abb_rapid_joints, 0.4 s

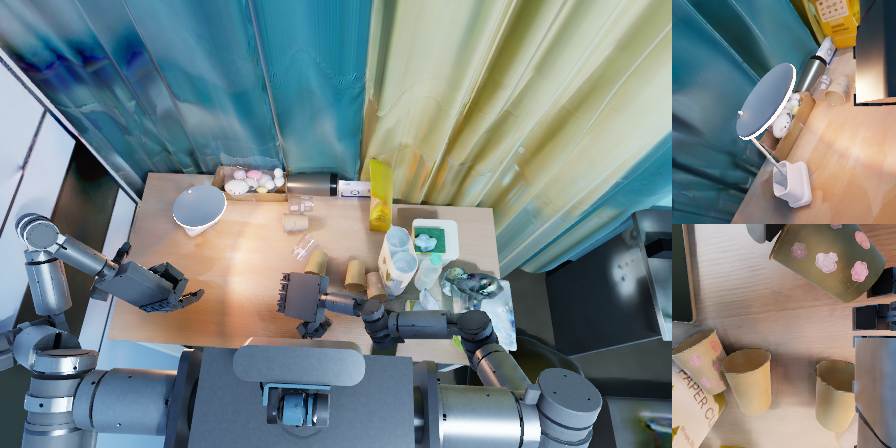R joints 140 -100 -24 60 2 -15 -136, 268 14 121, 7 -53 -84, -84 -49 23, 82, tips -104 -29 156, -153 -121 149, -125 -137 155, -51 -80 41, -35 -101 41. L joints -105 -43 -111 102 -96 -135 -30, 339 441 341, 93 1 -37, -10 -96 -27, 168, tips -105 4 160, -204 186 112, -181 211 113, -47 84 39, -29 104 40. Camera 3 -43 1404, 40 1 -92, 5 -100 1
T_ROB_R: MoveAbsJ [139.9,-100.3,-23.6,60.4,2.0,-14.8,-135.8], vmax, fine, tool0;
T_ROB_R: g_MoveTo 82.1;
T_ROB_R: Set_thumb [-104.3,-29.0,155.7];
T_ROB_R: Set_index [-153.1,-120.6,149.0];
T_ROB_R: Set_middle [-125.2,-136.8,154.6];
T_ROB_R: Set_ring [-51.4,-80.0,41.4];
T_ROB_R: Set_little [-34.7,-101.2,41.3];
T_ROB_L: MoveAbsJ [-105.2,-42.6,-110.6,101.8,-96.1,-135.5,-30.0], vmax, fine, tool0;
T_ROB_L: g_MoveTo 168.0;
T_ROB_L: Set_thumb [-104.9,4.2,160.2];
T_ROB_L: Set_index [-204.1,186.5,112.3];
T_ROB_L: Set_middle [-181.4,210.9,113.4];
T_ROB_L: Set_ring [-47.0,83.7,39.3];
T_ROB_L: Set_little [-28.8,103.8,39.8];

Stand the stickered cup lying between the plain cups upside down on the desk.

T_ROB_R: MoveAbsJ [137.2,-104.8,-27.8,45.5,4.4,-0.8,-139.3], vmax, fine, tool0;
T_ROB_R: g_MoveTo 79.2;
T_ROB_R: Set_thumb [-104.4,-28.3,156.0];
T_ROB_R: Set_index [-153.4,-120.8,149.1];
T_ROB_R: Set_middle [-125.3,-136.9,154.6];
T_ROB_R: Set_ring [-51.7,-80.1,40.7];
T_ROB_R: Set_little [-34.8,-101.2,40.9];
T_ROB_L: MoveAbsJ [-102.2,-43.1,-109.7,101.8,-97.7,-131.0,-33.7], vmax, fine, tool0;
T_ROB_L: g_MoveTo 148.7;
T_ROB_L: Set_thumb [-105.3,11.3,159.6];
T_ROB_L: Set_index [-191.1,174.7,125.7];
T_ROB_L: Set_middle [-167.8,197.8,127.6];
T_ROB_L: Set_little [-28.8,103.8,39.7];
